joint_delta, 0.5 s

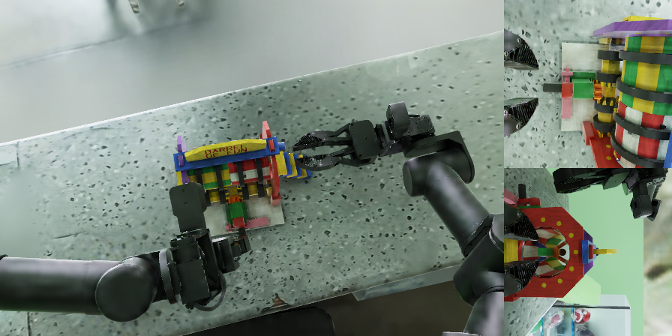R joints -40 -41 58 -50 -63 -30 86, 456 -166 111, -1 100 -2, 100 1 -2, 23. L joints -82 43 -106 -141 141 -18 71, 297 3 103, 26 -25 -93, 1 -96 26, 33. Camera 148 -13 1018, 31 -5 -95, -17 -99 0

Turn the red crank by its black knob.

R499499498502499497500501 L500500500500500500500501
